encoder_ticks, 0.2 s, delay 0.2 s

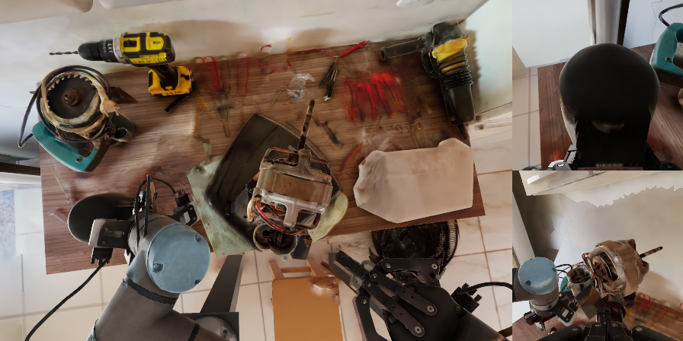R joints 105 -123 138 -169 -58 176, 308 62 415, 59 71 -38, 71 -68 -16, 0. L joints 62 -112 137 -103 -56 70, 347 438 160, 10 57 -82, 98 -18 0, 67. Camera 389 170 745, 10 -1 -99, -3 -100 0
3240,645,3620,121,1392,4052,0,2756,768,3612,880,1409,2840,67

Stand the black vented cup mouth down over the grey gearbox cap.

3240,646,3620,122,1393,4051,0,2757,860,3695,703,1408,2840,28
